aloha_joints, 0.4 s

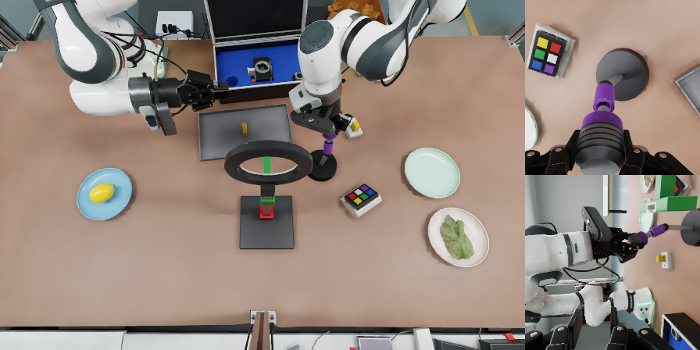R joints 28 -4 -3 -137 94 107 -42, 382 -91 369, -16 97 -16, 2 -16 -99, 35. L joints -44 6 -1 -120 16 115 -21, 414 225 217, 5 30 -95, -51 -81 -28, 49. Camera 820 19 943, -33 -1 -94, 0 100 -1
[-0.761, 0.103, -0.012, -2.102, 0.288, 2.000, -0.366, 0.55, 0.491, -0.068, -0.061, -2.390, 1.640, 1.864, -0.728, 0.39]

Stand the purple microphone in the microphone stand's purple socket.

[-0.760, 0.118, -0.008, -2.102, 0.291, 2.016, -0.367, 0.10, 0.492, -0.068, -0.061, -2.390, 1.640, 1.864, -0.728, 0.39]
